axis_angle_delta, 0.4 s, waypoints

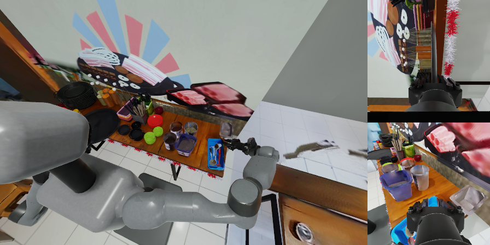R 539 -504 215, 42 66 -62, 84 -54 0, 29. L 273 637 10, 92 39 0, 0 1 -100, 33. Camera 12 -367 1018, 58 20 -79, 33 -95 0

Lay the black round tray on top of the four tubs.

right position: 0.0 0.0 0.0; rotation: -0.34 0.82 0.45 0.1; gripper: 3.0
left position: 0.1 -0.1 -0.1; rotation: -0.82 0.57 -0.04 0.3; gripper: 0.0
